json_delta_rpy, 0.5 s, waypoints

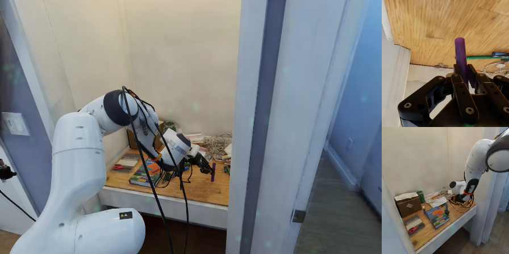R 674 57 96, 41 -57 -71, 80 60 -2, 17. Camera -88 -355 764, 74 53 -42, 57 -82 -3

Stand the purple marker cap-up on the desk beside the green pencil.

{"arm": {"position": {"x": 9.9, "y": -14.0, "z": -18.0}, "rotation": {"roll": -2.7, "pitch": -3.4, "yaw": -1.4}, "grip": 0.00}}
